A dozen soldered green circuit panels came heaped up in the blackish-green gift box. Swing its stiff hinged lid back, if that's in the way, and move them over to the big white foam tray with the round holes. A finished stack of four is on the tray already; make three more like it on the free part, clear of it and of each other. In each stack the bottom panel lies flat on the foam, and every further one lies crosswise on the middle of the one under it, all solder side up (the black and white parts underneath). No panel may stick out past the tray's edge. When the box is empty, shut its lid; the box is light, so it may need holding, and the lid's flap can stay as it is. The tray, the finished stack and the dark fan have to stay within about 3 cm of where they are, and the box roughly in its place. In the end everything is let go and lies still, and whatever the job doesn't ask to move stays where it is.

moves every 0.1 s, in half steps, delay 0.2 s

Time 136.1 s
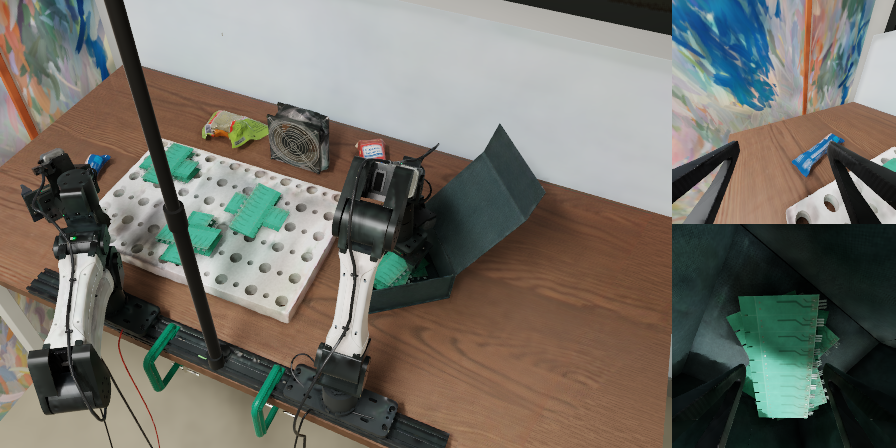C548 R539751447509600503574495433079 L359707469430507571572506569091

R498500501501500502469
R498500501501500502469
R498500501501500502486
R498500501501500502490
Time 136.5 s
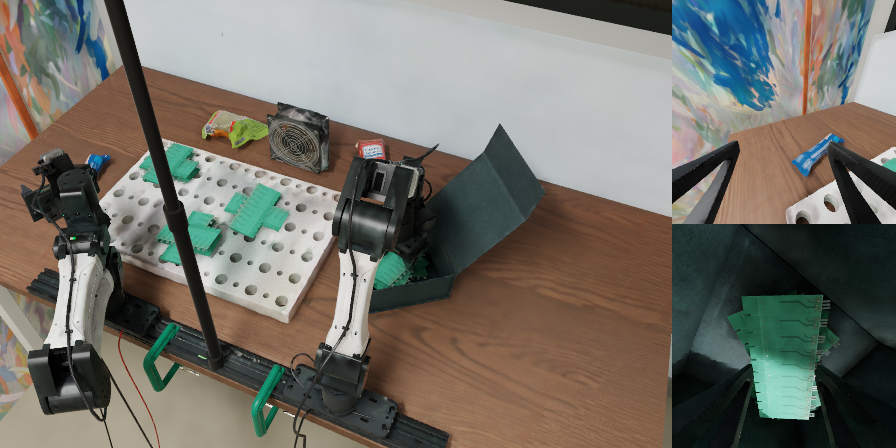C548 R539751447509600503574495433062 L359707469430507571572506569091

R498500501501500502490
R498500501501500502490
R495470503
R493438503
R485396514
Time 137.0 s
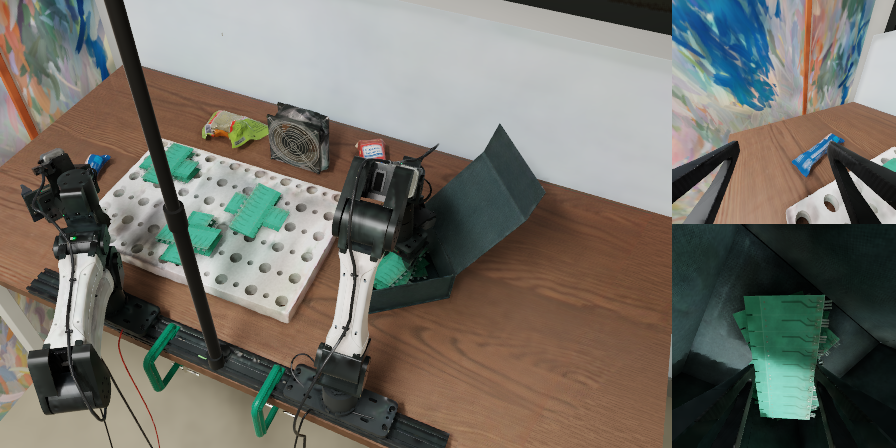C548 R539751447509600503574495433059 L359707469430507571572506569091

R482360535513500496490
R462368551518488496490
R448396554519476498490
R438438545513466500490
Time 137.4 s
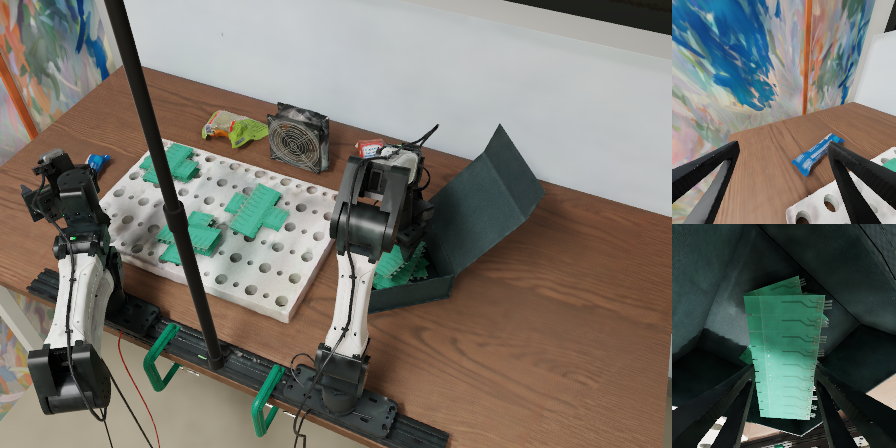C548 R536740446507600497576493435059 L359707469430507571572506569091

R434460538511458504490
R436468537511452504490
R436472537512450506490
R433474536510448506490
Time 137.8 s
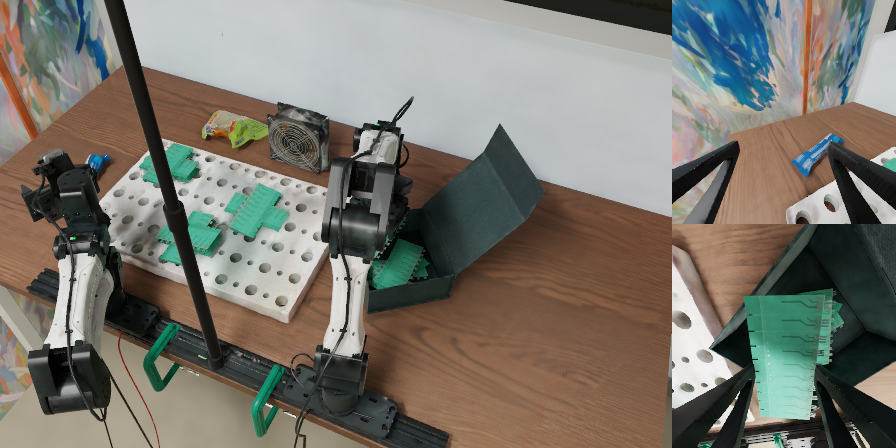C548 R527733453506600502586496449059 L359707469430507571572506569091

R433478536509446505490
R431482537509446505490
R431488536507446505490
R431490537509446505490
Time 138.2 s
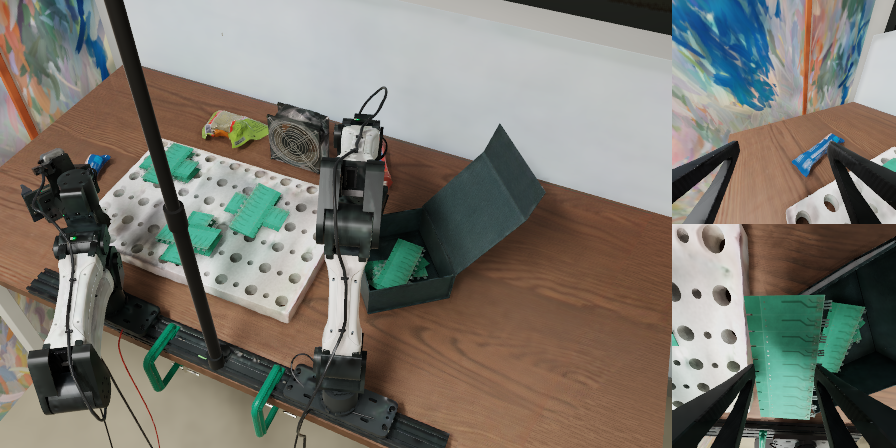C548 R516731457503600506596498474059 L359707469430507571572506569091

R432488539511446504490
R430486540512446506490
R430486540512446506490
R428488539512444506490
